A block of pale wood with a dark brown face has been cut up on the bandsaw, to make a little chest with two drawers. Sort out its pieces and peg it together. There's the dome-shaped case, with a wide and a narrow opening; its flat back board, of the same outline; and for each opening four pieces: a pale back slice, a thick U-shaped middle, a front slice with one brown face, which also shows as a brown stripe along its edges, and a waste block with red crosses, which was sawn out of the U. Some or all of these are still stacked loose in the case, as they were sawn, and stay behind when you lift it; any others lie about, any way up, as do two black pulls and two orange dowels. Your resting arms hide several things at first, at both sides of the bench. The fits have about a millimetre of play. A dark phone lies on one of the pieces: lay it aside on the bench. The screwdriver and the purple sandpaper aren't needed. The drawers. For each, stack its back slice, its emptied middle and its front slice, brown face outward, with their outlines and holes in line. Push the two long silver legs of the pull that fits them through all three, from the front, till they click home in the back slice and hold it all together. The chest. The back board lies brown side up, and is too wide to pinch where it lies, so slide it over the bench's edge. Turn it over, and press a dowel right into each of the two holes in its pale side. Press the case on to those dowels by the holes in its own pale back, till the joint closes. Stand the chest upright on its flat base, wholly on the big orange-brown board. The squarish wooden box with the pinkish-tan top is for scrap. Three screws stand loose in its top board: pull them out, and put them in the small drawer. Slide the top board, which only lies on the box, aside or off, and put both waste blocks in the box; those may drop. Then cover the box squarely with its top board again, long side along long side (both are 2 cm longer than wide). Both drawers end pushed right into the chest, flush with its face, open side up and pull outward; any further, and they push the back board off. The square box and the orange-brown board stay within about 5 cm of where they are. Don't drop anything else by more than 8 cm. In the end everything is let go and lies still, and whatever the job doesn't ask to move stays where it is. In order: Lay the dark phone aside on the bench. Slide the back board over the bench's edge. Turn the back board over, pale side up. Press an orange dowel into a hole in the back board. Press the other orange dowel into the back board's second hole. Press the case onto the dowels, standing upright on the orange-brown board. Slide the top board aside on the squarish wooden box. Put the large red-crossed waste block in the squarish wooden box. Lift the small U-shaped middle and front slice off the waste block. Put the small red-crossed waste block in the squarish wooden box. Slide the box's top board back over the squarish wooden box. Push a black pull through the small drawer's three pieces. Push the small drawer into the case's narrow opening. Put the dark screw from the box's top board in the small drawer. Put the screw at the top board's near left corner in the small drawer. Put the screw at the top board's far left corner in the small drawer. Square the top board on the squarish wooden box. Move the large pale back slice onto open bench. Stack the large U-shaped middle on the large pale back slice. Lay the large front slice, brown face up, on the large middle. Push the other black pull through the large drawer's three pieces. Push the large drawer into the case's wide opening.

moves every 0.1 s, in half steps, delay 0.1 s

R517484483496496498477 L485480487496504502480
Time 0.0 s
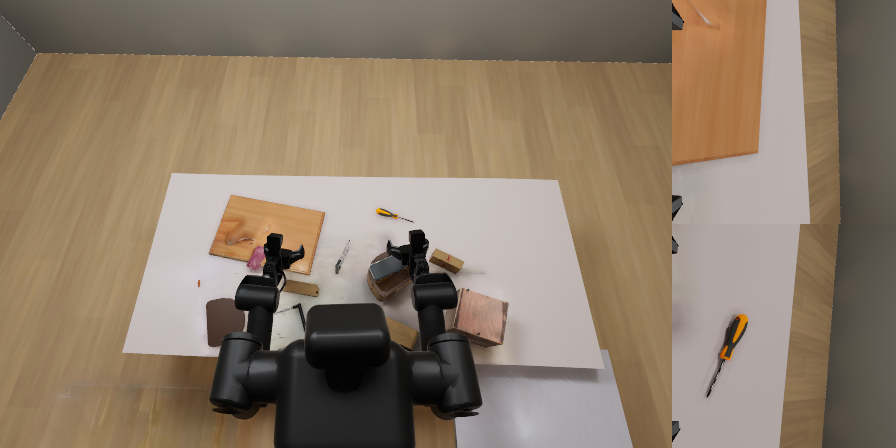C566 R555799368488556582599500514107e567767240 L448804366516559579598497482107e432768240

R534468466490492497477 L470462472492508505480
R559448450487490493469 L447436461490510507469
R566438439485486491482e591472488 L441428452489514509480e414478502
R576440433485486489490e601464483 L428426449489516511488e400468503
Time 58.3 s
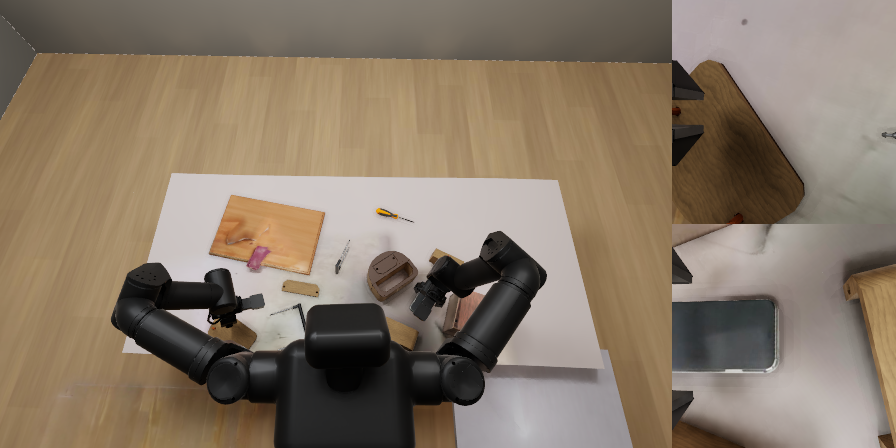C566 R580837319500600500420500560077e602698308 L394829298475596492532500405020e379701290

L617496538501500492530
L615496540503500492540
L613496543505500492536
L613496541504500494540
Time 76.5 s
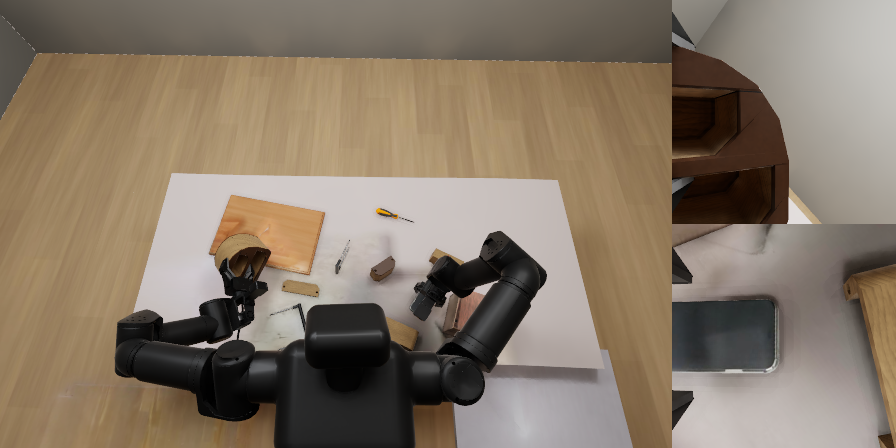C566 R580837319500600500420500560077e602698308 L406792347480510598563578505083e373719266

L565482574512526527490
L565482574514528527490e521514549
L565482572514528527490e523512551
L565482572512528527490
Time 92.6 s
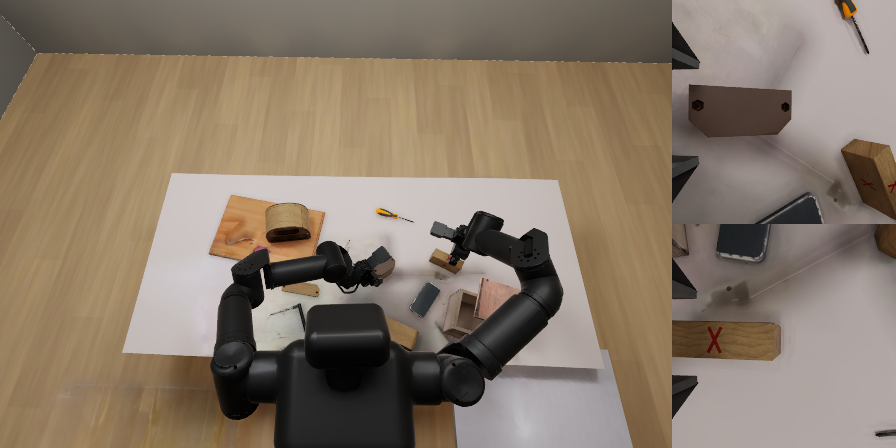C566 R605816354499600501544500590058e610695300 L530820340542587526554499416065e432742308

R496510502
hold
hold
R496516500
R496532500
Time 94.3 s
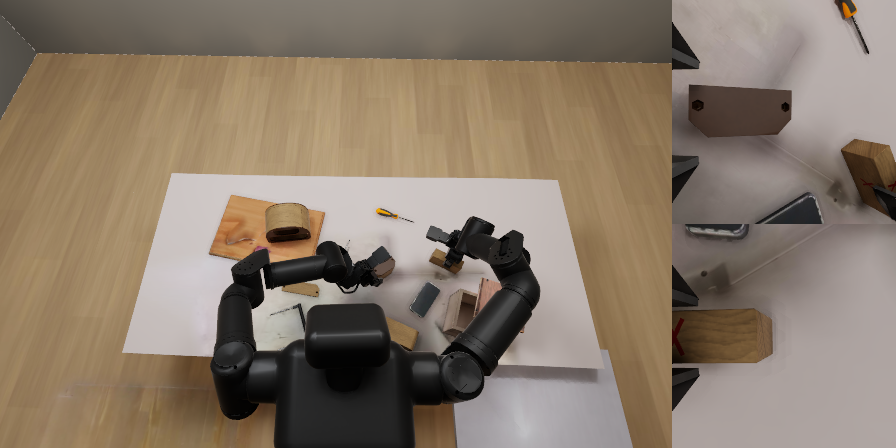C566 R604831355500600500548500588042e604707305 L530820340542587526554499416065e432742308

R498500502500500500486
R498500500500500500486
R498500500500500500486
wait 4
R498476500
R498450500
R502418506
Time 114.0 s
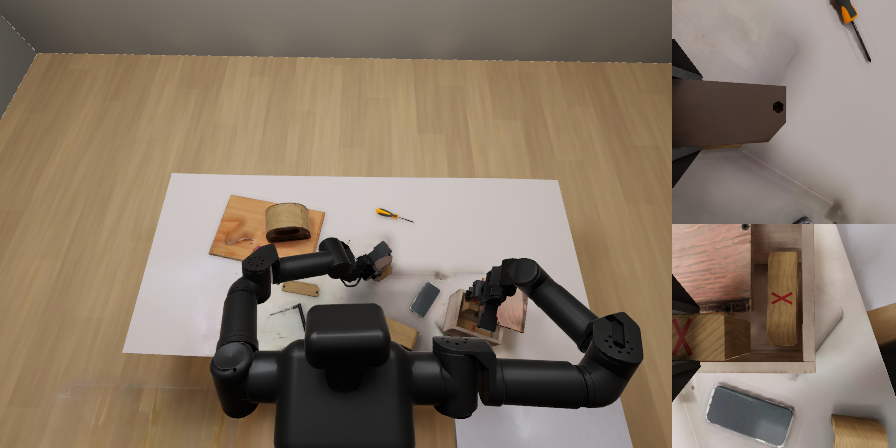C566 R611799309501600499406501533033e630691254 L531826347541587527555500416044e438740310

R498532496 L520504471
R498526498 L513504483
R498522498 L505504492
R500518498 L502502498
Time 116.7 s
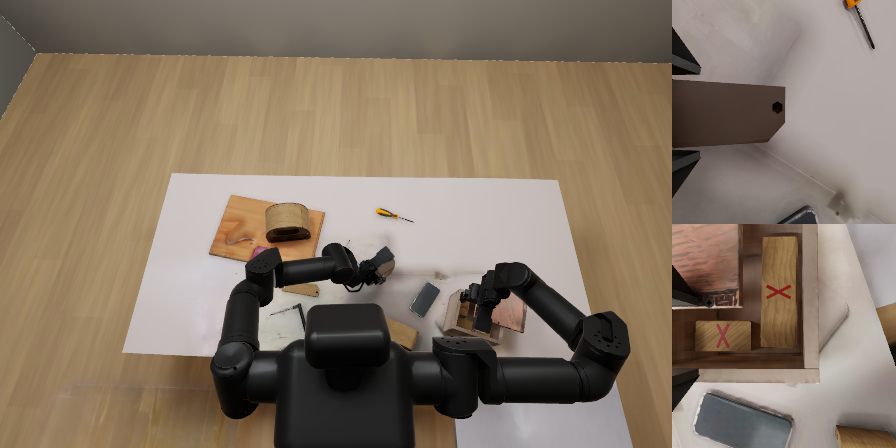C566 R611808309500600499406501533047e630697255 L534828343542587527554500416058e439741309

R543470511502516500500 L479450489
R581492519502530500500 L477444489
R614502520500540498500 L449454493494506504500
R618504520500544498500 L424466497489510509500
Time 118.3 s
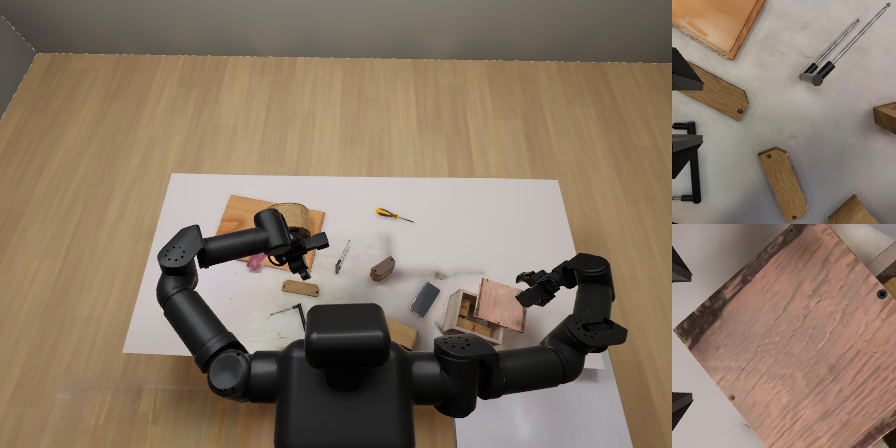C566 R662807317500600500448500586080e626711266 L463801334520596480528475407034e397705309

R502496502 L394468499487512513500
R502496502 L398468499487512511500
R502496502 L418476497489510509500
R502496502 L438482498493506509500
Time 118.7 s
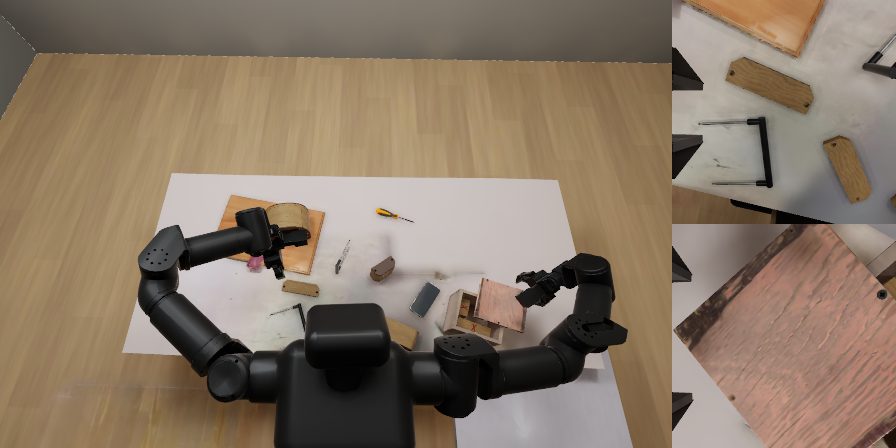C566 R662807317500600500448500586080e626711266 L443795332510594468521467408034e391696305

L468490502
L490496505
hold
hold
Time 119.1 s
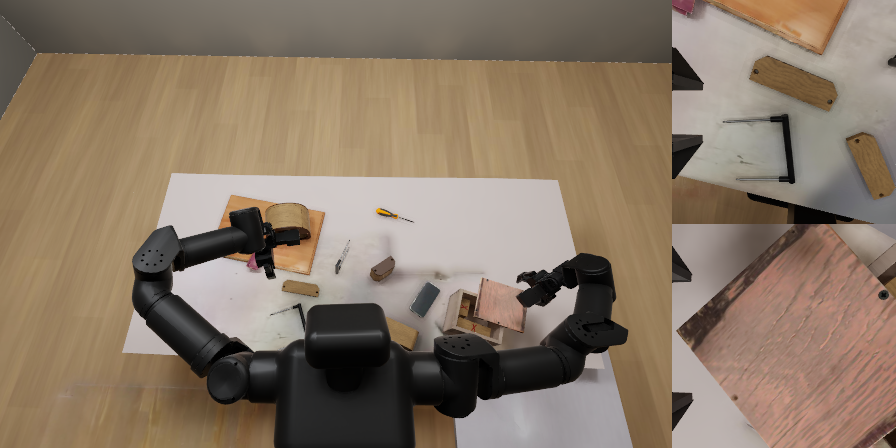C566 R662807318500600500448500586080e626711266 L437793332507594466520465409034e389694303

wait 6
R498520500
R496540502
R494540500
R496528500
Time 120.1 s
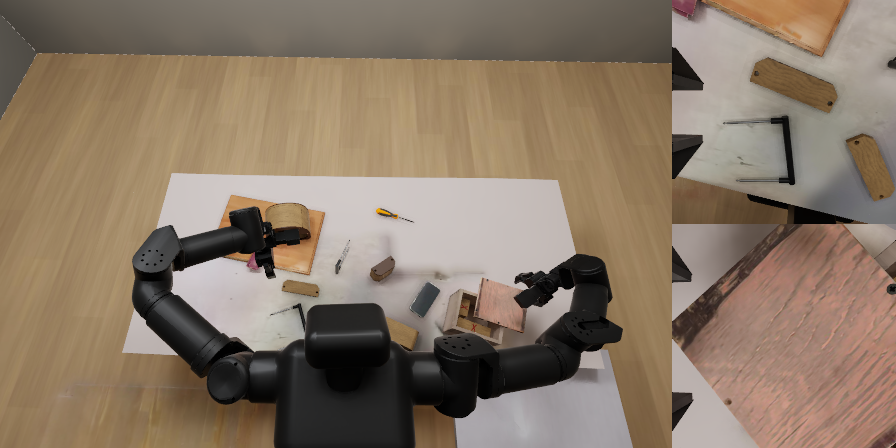C566 R662811318500600500448500585080e625713268 L437793333507594466520465408034e389694303

R493512492
R481506487
R476502478
R468504474
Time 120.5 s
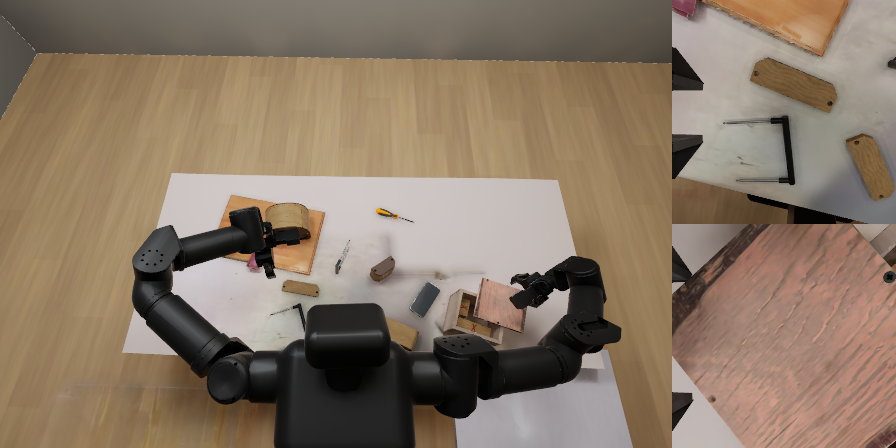C566 R660813318500600501449499586080e626714266 L437793333507594466520465409034e389694303

R462504472
R462506470
R462506468
R462506470
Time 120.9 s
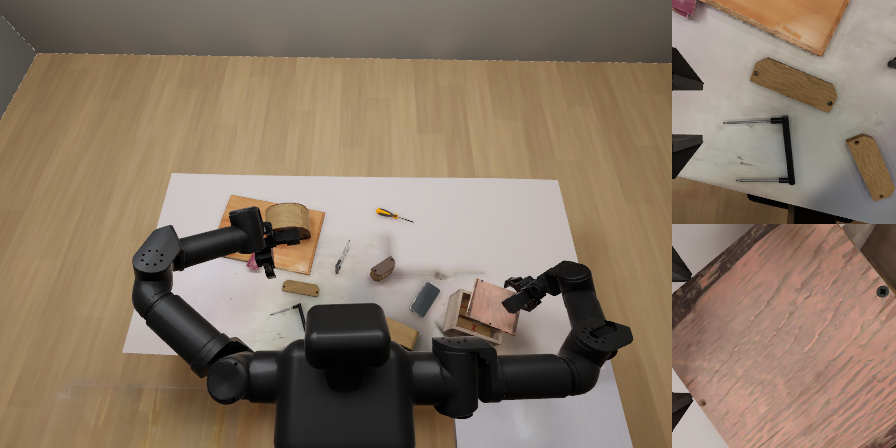C566 R652813314500600501449499586080e629706258 L437793333507594466520465409034e389694303

R464506470
R464506472
R477506480
R491504489
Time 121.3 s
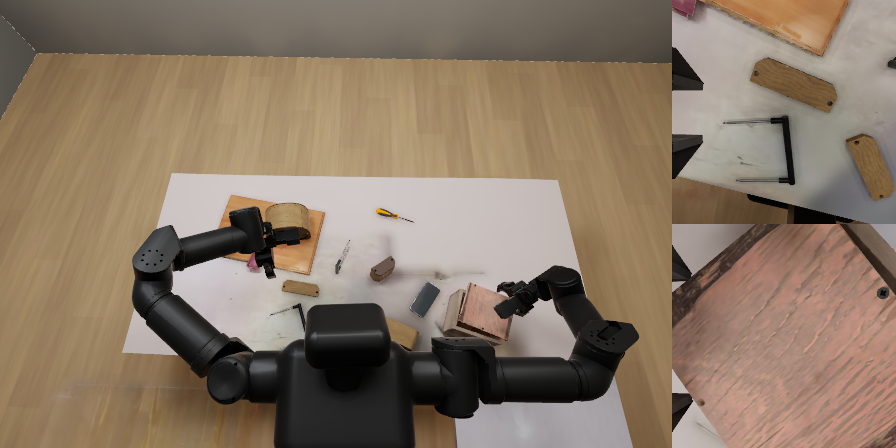C566 R645813310500600501448499586080e630700255 L437793333507594466520465409034e389694303

R500502494
R500504494
R502502496
R502502496
R502502496
R502502496
R502502496
R502502496
R502502496
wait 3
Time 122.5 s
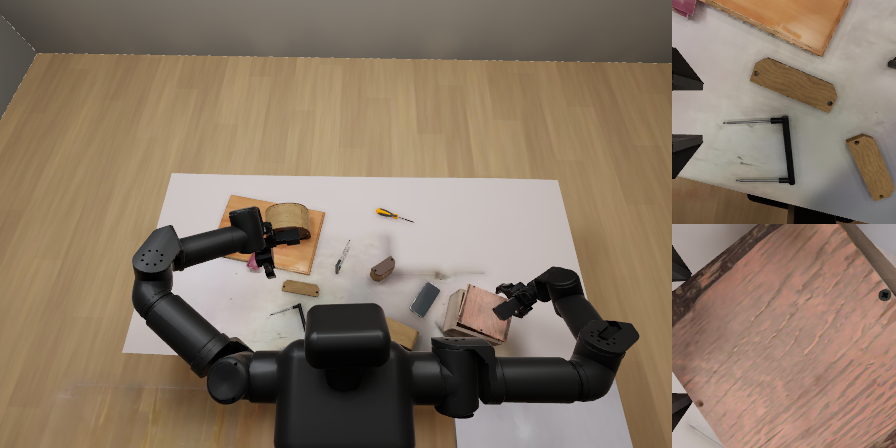C566 R645814309500600500448500586080e630699255 L437793333507594466520465409034e389694303

hold
R508486505
R515470511
R521456521
R524450524
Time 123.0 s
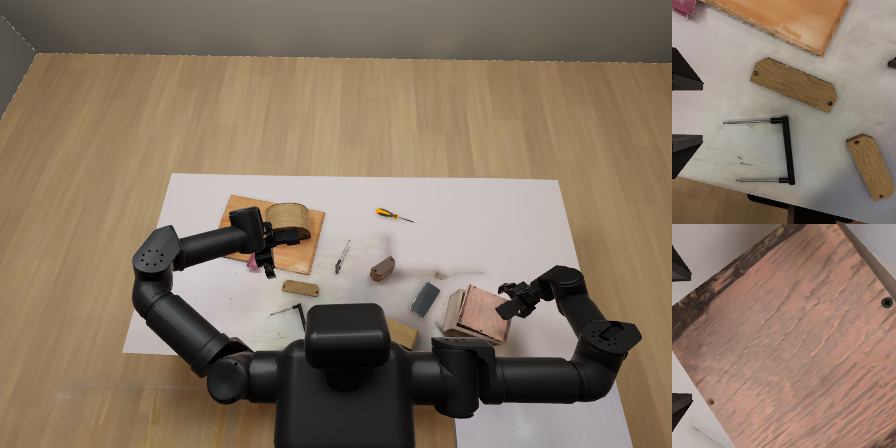C566 R647810309500600499448501585080e630697255 L437793333507594466520465409034e389694303

R491444523506494498500
R455438523512488495500
R411462522516482495500
R391488519516480495500
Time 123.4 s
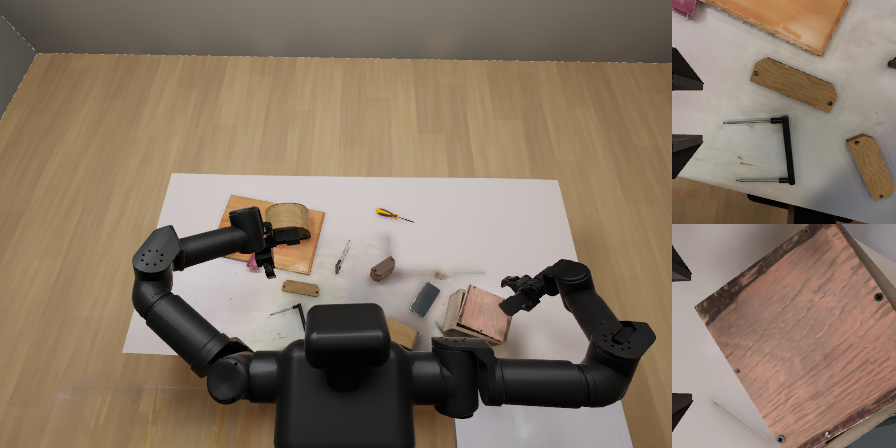C566 R645801313502600503445499584080e630690253 L437793333507594466520465409034e389694303

R377500516516478495460
R379498520516480495460
R377496520516480495464
R381496522516480495483
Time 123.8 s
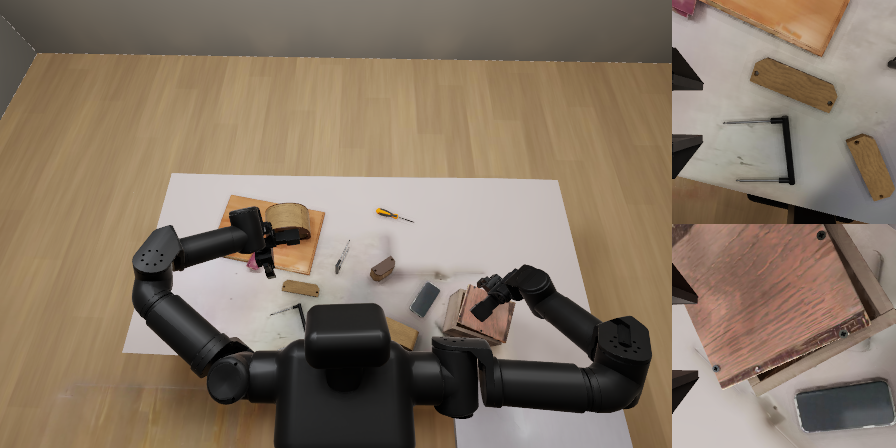C566 R621799317508598517433493574045e630684251 L437793333507594466520465409034e389694303

R377498520516480497493
R377500522516480495500
R375500520516480495500
R373500519516480497500
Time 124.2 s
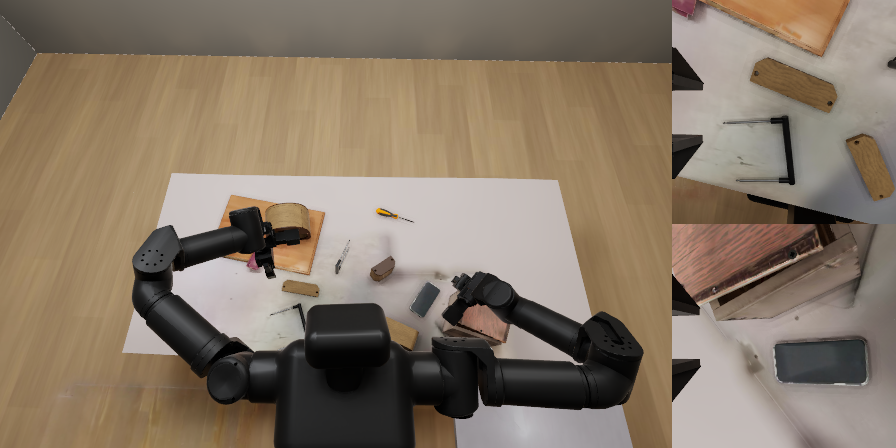C566 R602799321511595528424490564033e630689252 L437793333507594466520465409034e389694303

R377500516514480497500
R379500516514480497500
R379500518516482497500
R379500518516482497500
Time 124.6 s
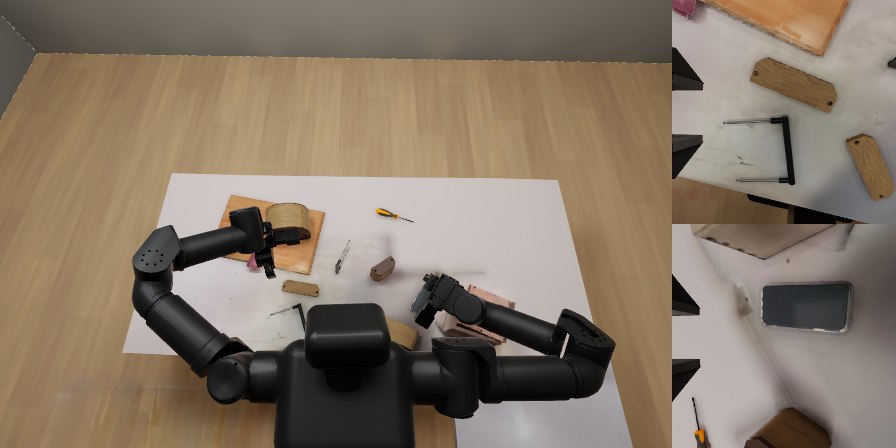C566 R576799326511590542414488549033e628708257 L437793333507594466520465409034e389694303

R377500518514480497500e457616515
R379498520516480497500e447616516
R385498522516484497500
R385498520514484495500
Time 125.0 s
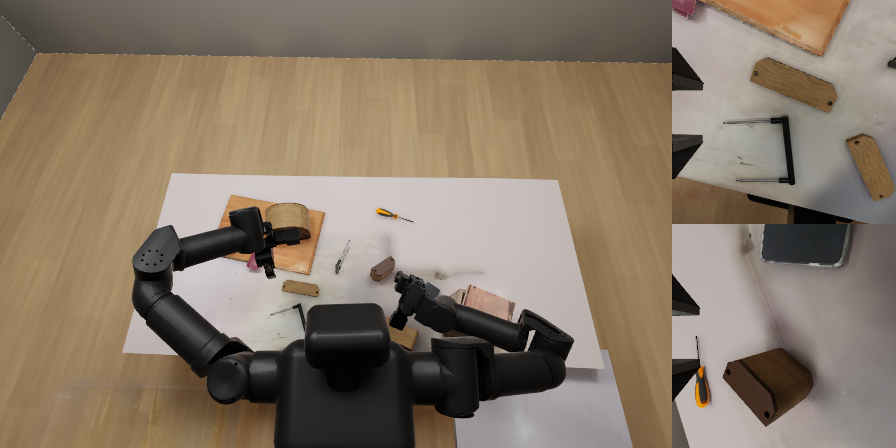C566 R552799330508584554407487535033e620730261 L437793333507594466520465409034e389694303

R383496524516482495500
R383496524518480495500
R385502524516480493500
R385508524516482493500
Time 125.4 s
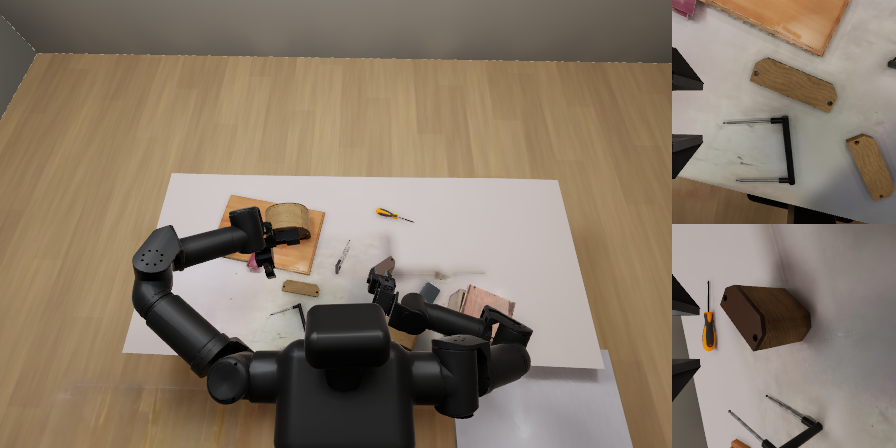C566 R529799334505577564403489520033e605746267 L437793333507594466520465409034e389694303

R393528523518482495500
R399548519516480493500
R417572514513482491500
R429582513514484493500
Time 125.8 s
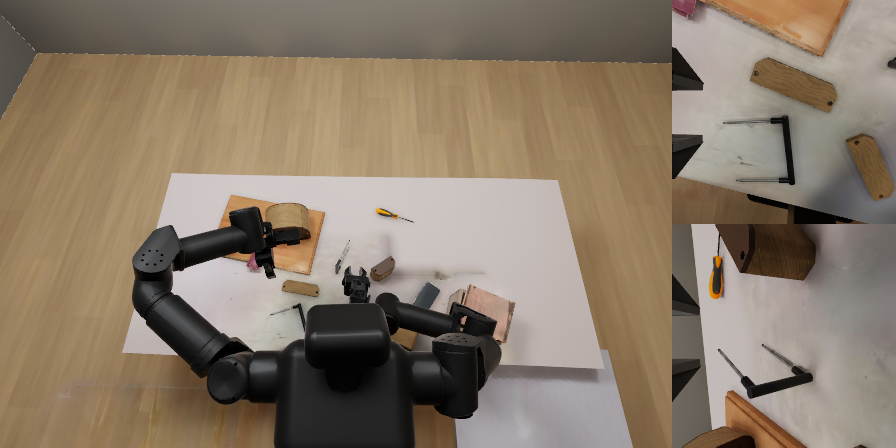C566 R508806339499568573400493506033e590756272 L437793333507594466520465409034e389694303

R446592508512486493500
R452592505510486495500
R464576504508490495500
R472556504506494496500
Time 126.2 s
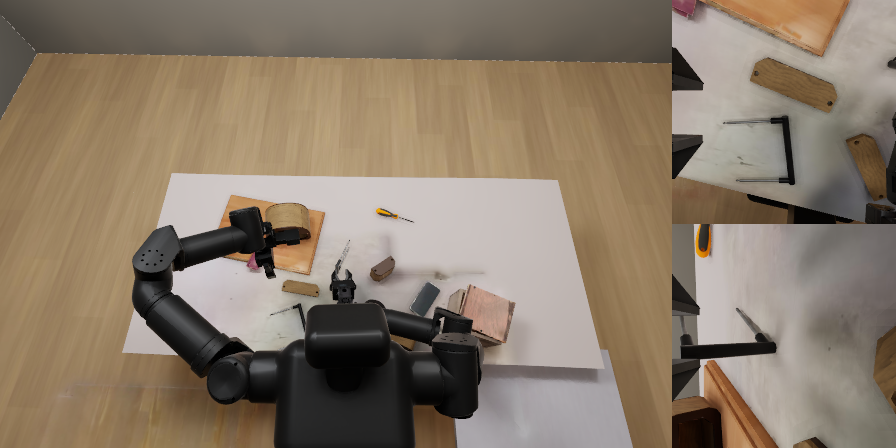C566 R497824341494561579400497494033e578761272 L437793333507594466520465409034e389694303

R484528501
R494508500
R496498502
R496496502
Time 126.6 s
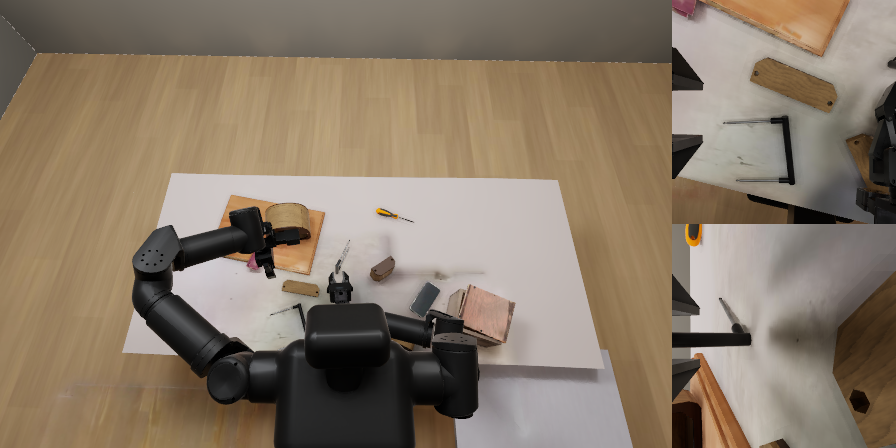C566 R494830341493560580400499492033e573763272 L437793333507594466520465409034e389694303

R496496502
R496496502
R496496502
R496496502
R498496502
R498496502
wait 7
R499510514
R498520526
R501516520
R503514516
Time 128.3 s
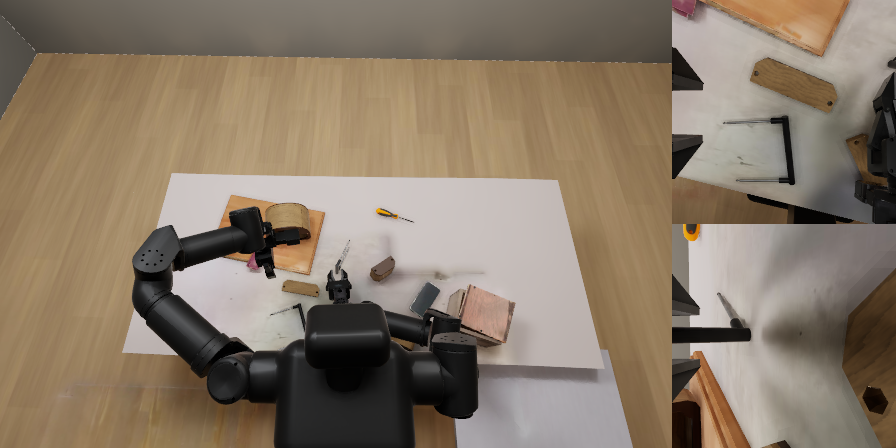C566 R493831343492560580400498492033e572763273 L437793333507594466520465409034e389694303

R499516516
R501516518500498500500
R501512514
R503512512
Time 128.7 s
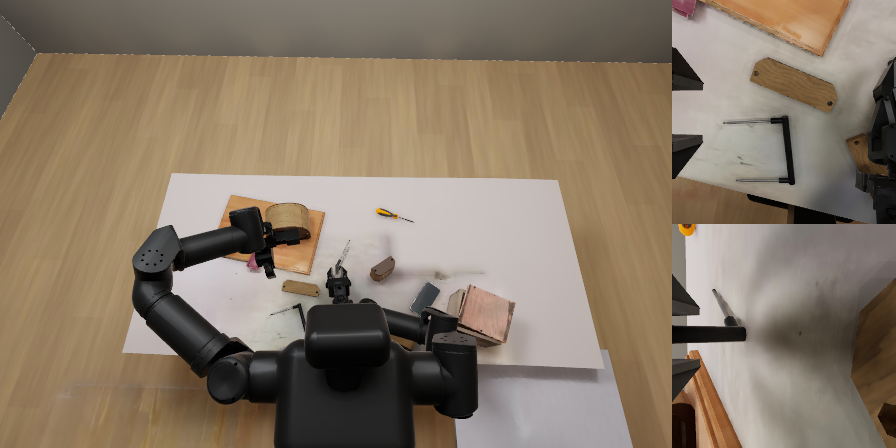C566 R493834347492560580400498491033e569763274 L437793333507594466520465409034e389694303

R499510510
R501512512
R501512512
R503508508
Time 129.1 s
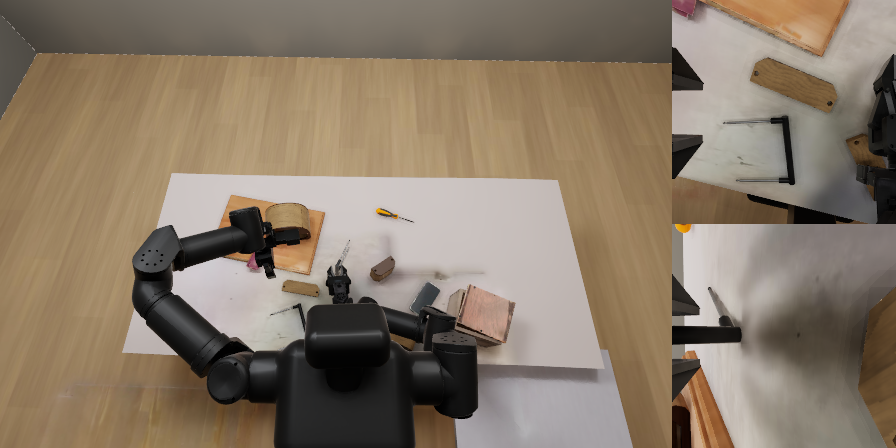C566 R493835349492560580400498491033e568763274 L437793333507594466520465409034e389694303

R502504502500500500466
R502502500500500500466
R502502500498500500479
R502502500498500498487
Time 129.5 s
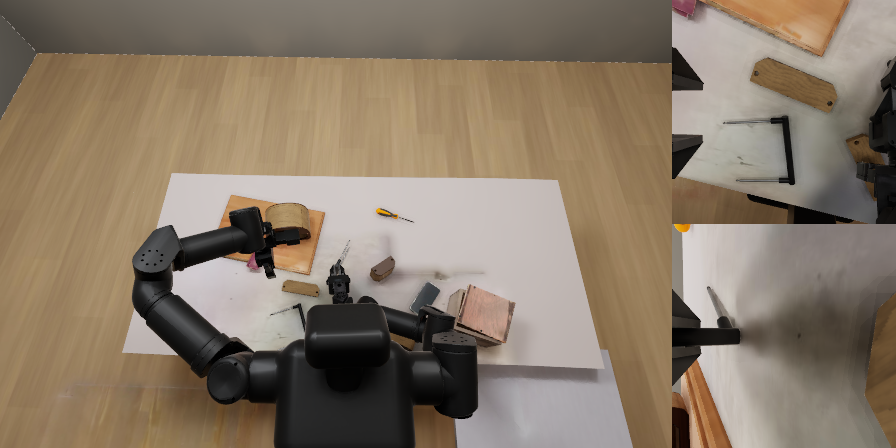C566 R493836350492560580400498491014e567763275 L437793333507594466520465409034e389694303

R502502500500500498487
R502504500500500500487
R502504498
R502504498
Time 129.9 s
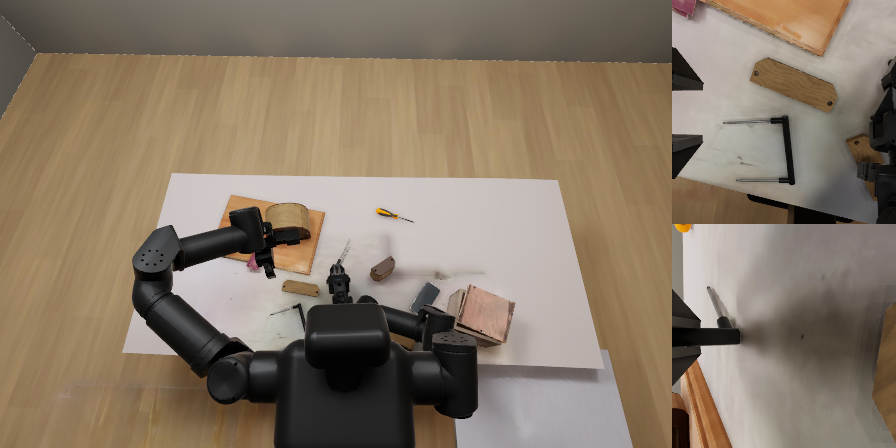C566 R493836350492560580400498491014e568763275 L437793333507594466520465409034e389694303

R502504498
R502504498
R502504498
R502504498
R502502498
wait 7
R500478498
R500452498
R506428506489504513490
R519420509478510524490
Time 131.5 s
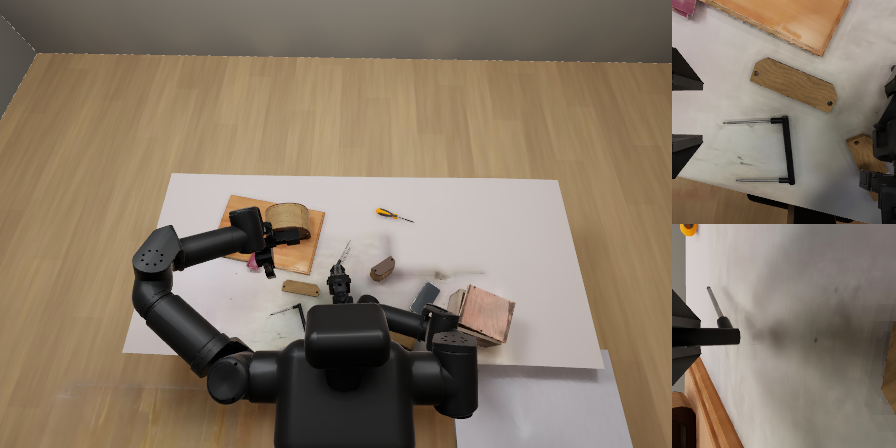C566 R493832348493561579400499491014e570762275 L437793333507594466520465409034e389694303

R529406516474514528490
R529400512470514532490
R531394514470514532490
R535396516472516530490
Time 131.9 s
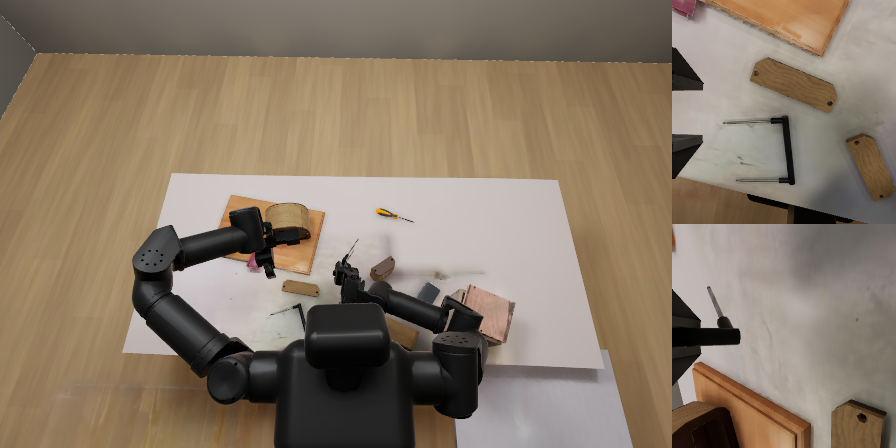C566 R499815347484578561403476504014e584757277 L437793333507594466520465409034e389694303

R537406516472516532490
R541416515470514532490
R551432515470516530490
R553440514470516530490
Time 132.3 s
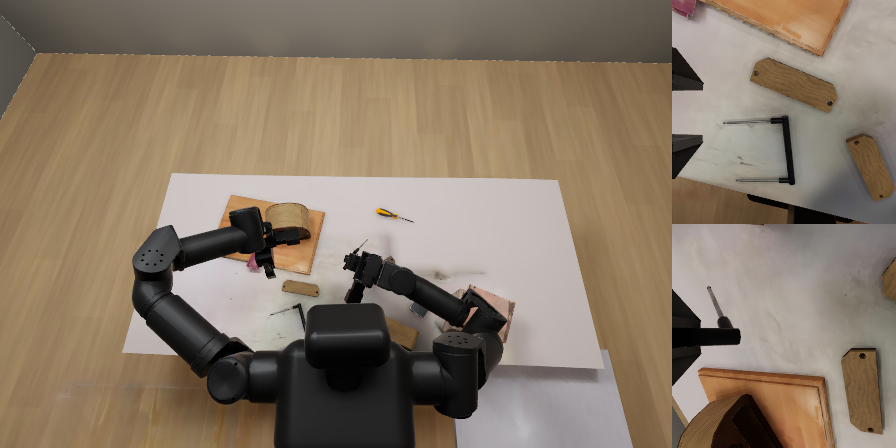C566 R506798347470586542412458523014e595751278 L437793333507594466520465409034e389694303

R559458512470516530490
R563468512470516528490
R569480509468516528490
R569484511468516528490
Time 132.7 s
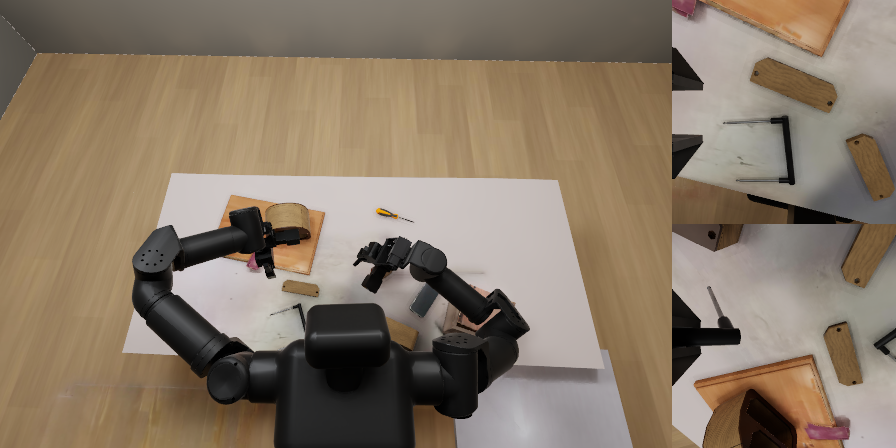C566 R515791347456586526424449541014e603745276 L437793333507594466520465409034e389694303

R571486511466516528490
R569486511466516528490
R569488511468516526490
R565492508470516526490
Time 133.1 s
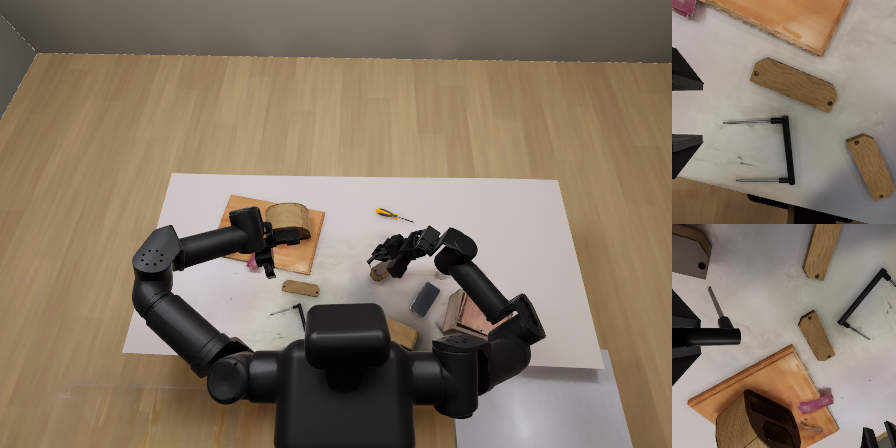C566 R529787347436577507443447563014e610740273 L437793333507594466520465409034e389694303

R543518507483512515490
R522542507492506505490
R502528504
R498510504
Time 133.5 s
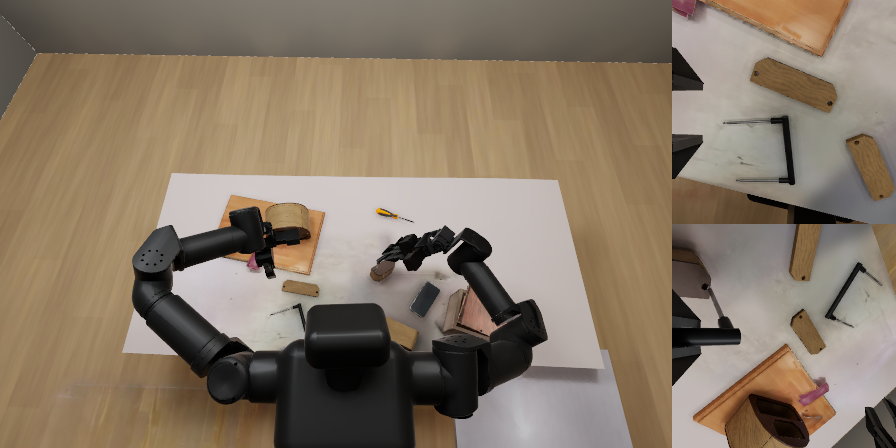C566 R537791347430571502452451573014e610739272 L437793333507594466520465409034e389694303

R498498506
R498498506
R498498506
R498498506
R500498504
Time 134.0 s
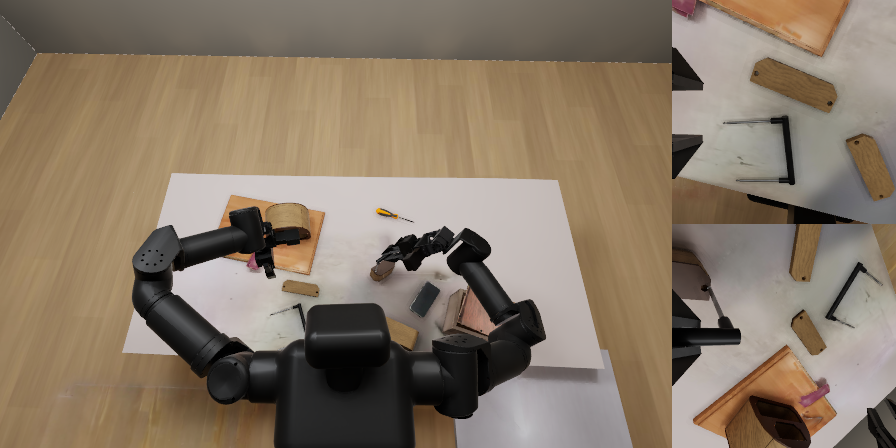C566 R537792347429571502453451573014e610740273 L437793333507594466520465409034e389694303

hold
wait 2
R500502502504500500490
R500506502
R500512500
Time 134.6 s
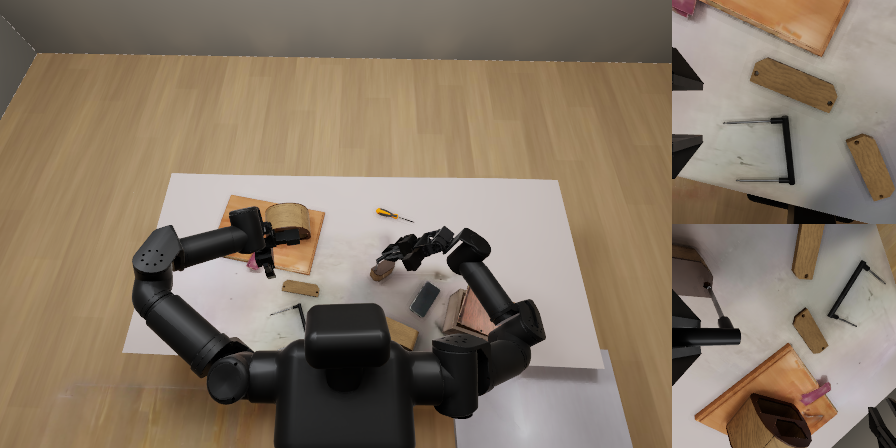C566 R537791348429571503453450572014e610740273 L437793333507594466520465409034e389694303

R500516500
R498514498
R500514498
R500514498
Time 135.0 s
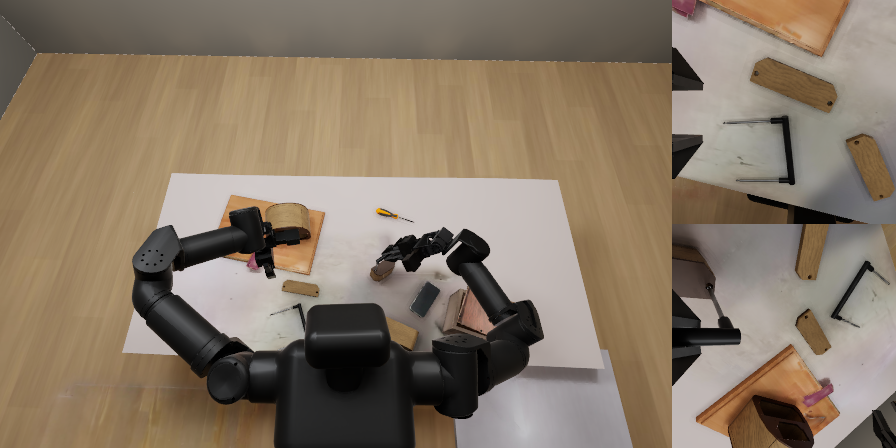C566 R537794348430571504453449572014e609741273 L437793333507594466520465409034e389694303

R500514498
R498514498
R498516498
R498514498
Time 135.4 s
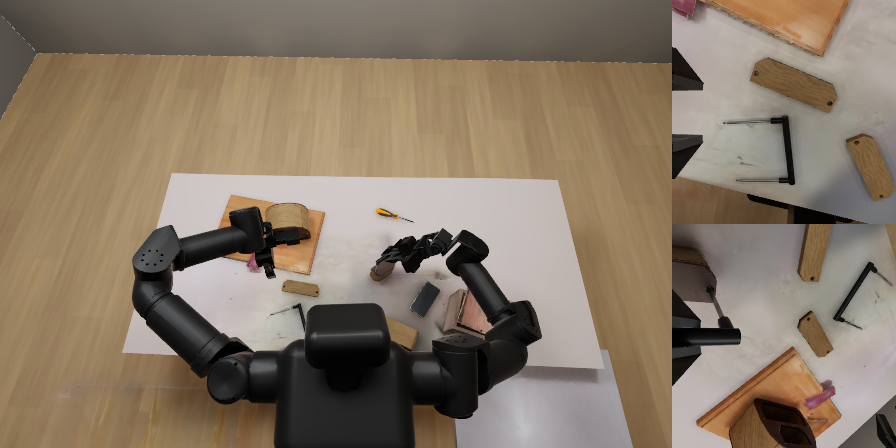C566 R537797348430571504453449572014e608741273 L437793333507594466520465409034e389694303

R500514498
R500514498
R500512500
R498512500
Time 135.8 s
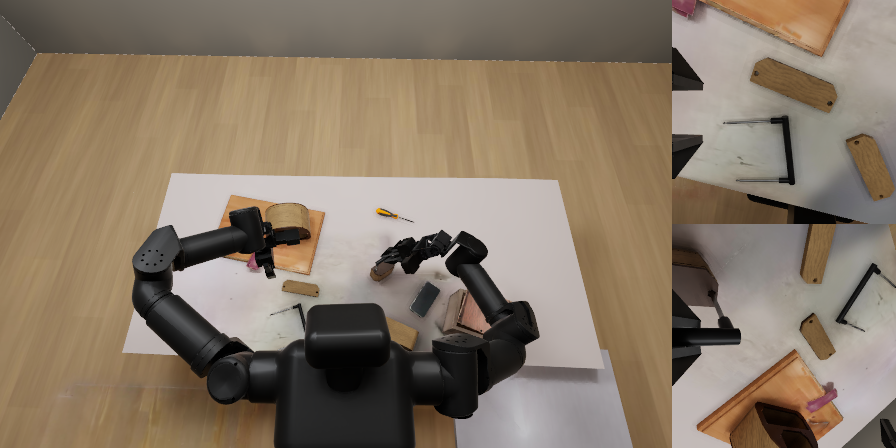C566 R537799348430571504453449572014e607742273 L437793333507594466520465409034e389694303

R498514500
R498512498
R500512498
R500514498
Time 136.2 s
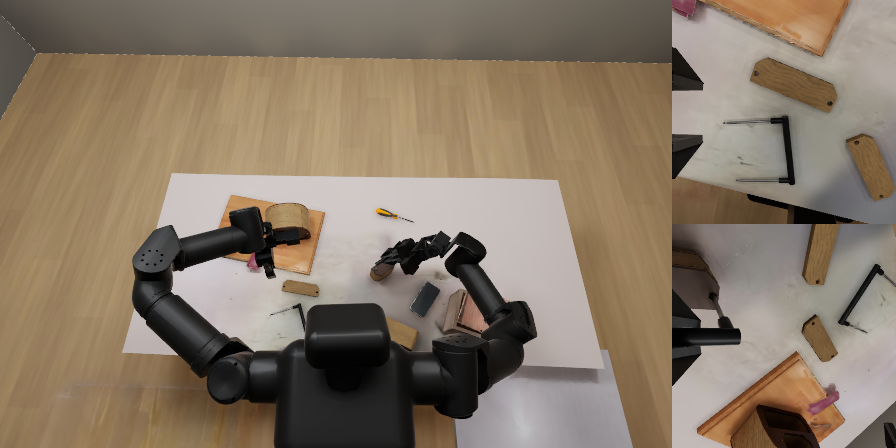C566 R537802348430571504453449572014e606743274 L437793333507594466520465409034e389694303

R500514498
R498512500
R498514500
R498512500
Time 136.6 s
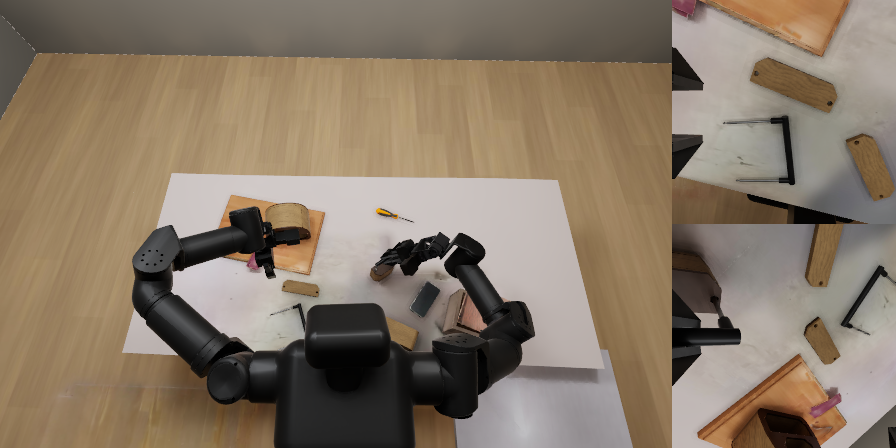C566 R537804348430571504453449572014e605744274 L437793333507594466520465409034e389694303

R500512498
R500514500
R500512498
R498512498
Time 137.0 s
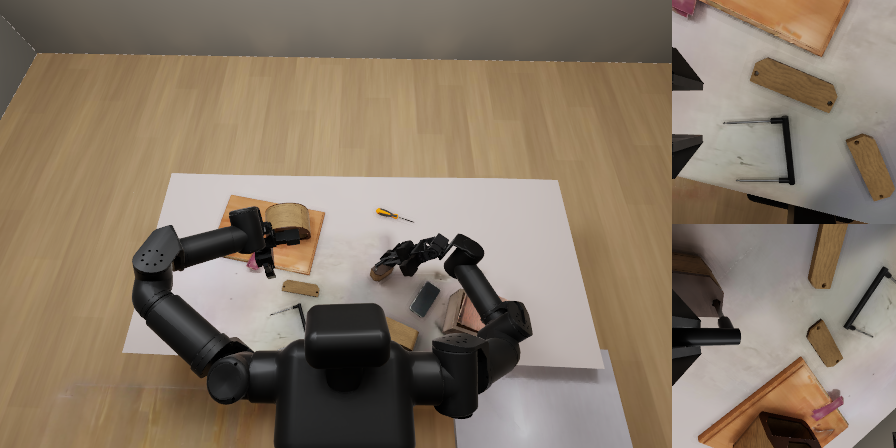C566 R537807348430571504453449572014e604744275 L437793333507594466520465409034e389694303

R498514500
R498514500
R500512500
R500514498
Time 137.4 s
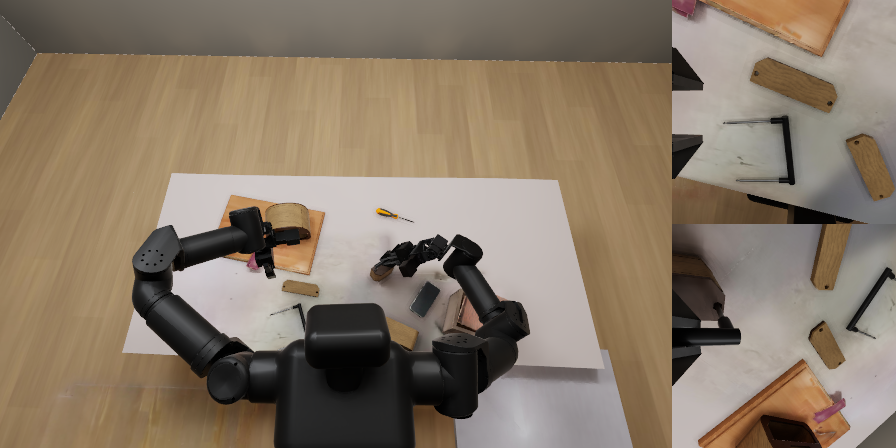C566 R537809348430571504453449572014e603745275 L437793333507594466520465409034e389694303

R498512498
R498512498
R500514500
R500512500
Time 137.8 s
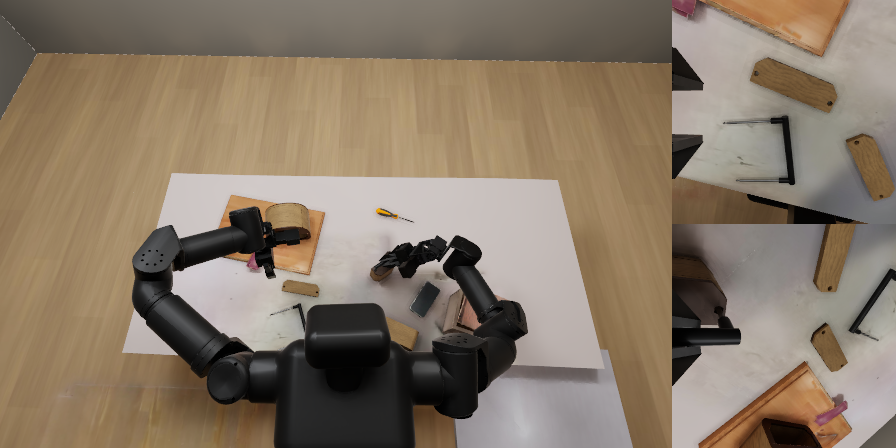C566 R537812348429571504453449572014e602746276 L437793333507594466520465409034e389694303

R498512500
R498514500
R500512498
R500512498
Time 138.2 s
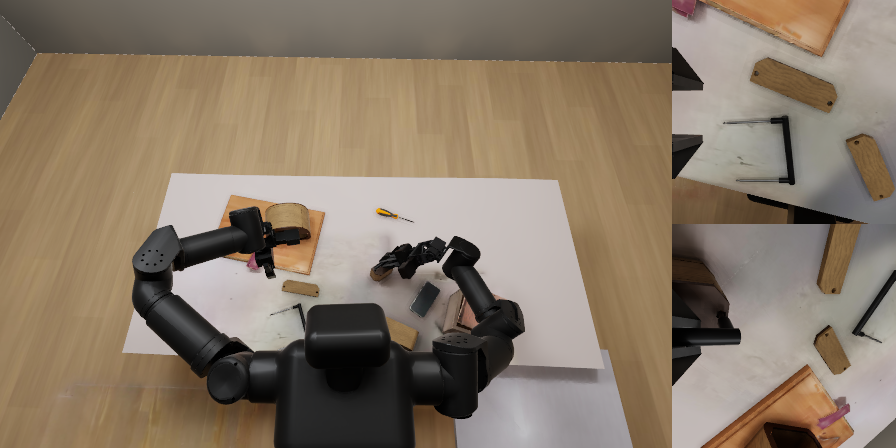C566 R537814348429571504453449572014e601746277 L437793333507594466520465409034e389694303

R498514500
R498512500
R500510500
R500512498
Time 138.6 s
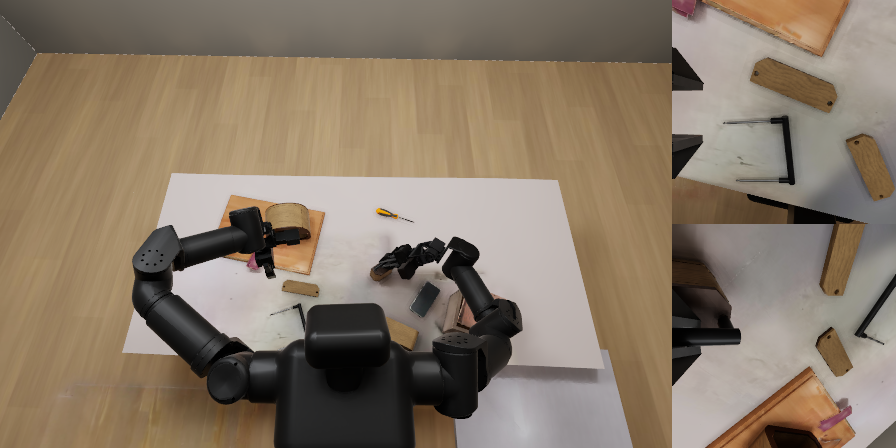C566 R537816348429571504453449572014e600747277 L437793333507594466520465409034e389694303

R500514498
R500514496
R500510498
R502510496
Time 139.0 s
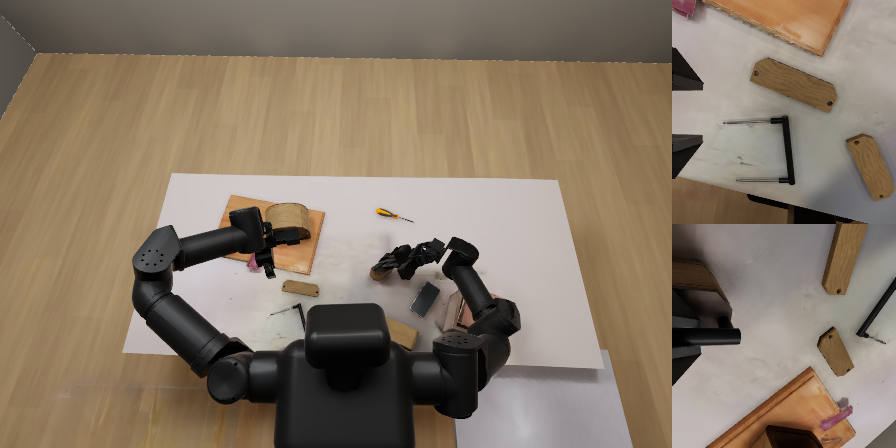C566 R537817348429570504453448572014e599747278 L437793333507594466520465409034e389694303

R502510494
R502510494
R502510494
R502510494
R502508494
R502508494
R502512494
R502514494
